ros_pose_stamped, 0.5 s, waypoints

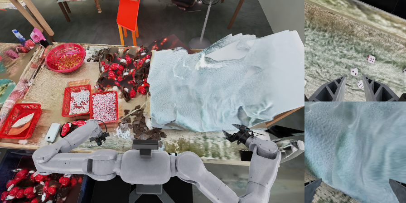R 255 -508 302, 72 38 -58, 48 -88 2, 78. L 224 365 34, -9 -3 -100, -34 94 0, 20. Camera -102 -33 1264, 49 1 -87, 3 -100 0
right_pose: {position: {x: 0.2553, y: -0.5084, z: 0.3020}, orientation: {x: -0.861, y: -0.225, z: -0.443, w: 0.107}}
right_gripper: {position: 0.0784}
left_pose: {position: {x: 0.2244, y: 0.3654, z: 0.0339}, orientation: {x: 0.171, y: -0.984, z: 0.005, w: 0.045}}
left_gripper: {position: 0.0197}

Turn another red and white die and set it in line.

left_pose: {position: {x: 0.2202, y: 0.3633, z: 0.0225}, orientation: {x: 0.172, y: -0.984, z: 0.006, w: 0.044}}
left_gripper: {position: 0.0202}
